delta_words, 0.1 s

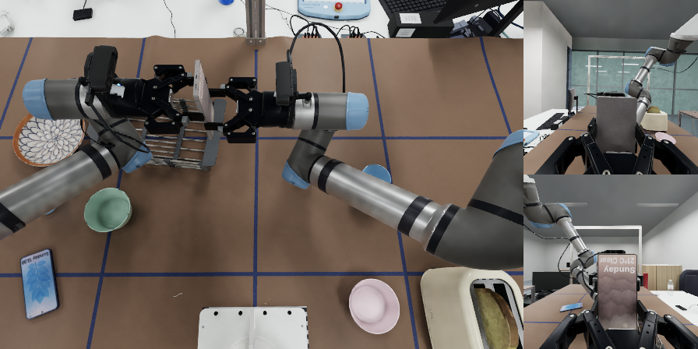R -108 505 328, -100 0 0, 0 0 100, 77. L -109 468 328, 100 0 0, 0 0 -100, 77. Camera 791, 1 94 35, 100 -1 0

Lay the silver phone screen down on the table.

R right 0 tipaway 0 close 8 L close 41
